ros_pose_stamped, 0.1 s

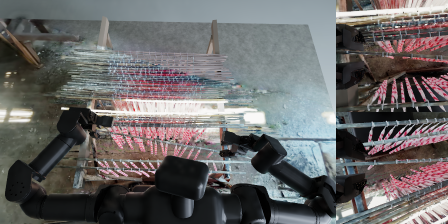R 283 -238 734, 12 37 -92, 97 -23 3, 30. L 368 411 745, 3 -4 -100, -100 9 -3, 25. Camera 18 54 1859, 38 -1 -92, 1 -100 1
right_pose: {position: {x: 0.2830, y: -0.2381, z: 0.7339}, orientation: {x: -0.765, y: -0.612, z: -0.165, w: 0.112}}
right_gripper: {position: 0.0299}
left_pose: {position: {x: 0.3677, y: 0.4111, z: 0.7446}, orientation: {x: 0.673, y: -0.739, z: 0.026, w: 0.003}}
left_gripper: {position: 0.0246}

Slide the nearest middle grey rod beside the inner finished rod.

right_pose: {position: {x: 0.2817, y: -0.2371, z: 0.7311}, orientation: {x: -0.761, y: -0.619, z: -0.158, w: 0.112}}
right_gripper: {position: 0.0289}
left_pose: {position: {x: 0.3686, y: 0.4112, z: 0.7415}, orientation: {x: 0.667, y: -0.744, z: 0.021, w: 0.004}}
left_gripper: {position: 0.0240}
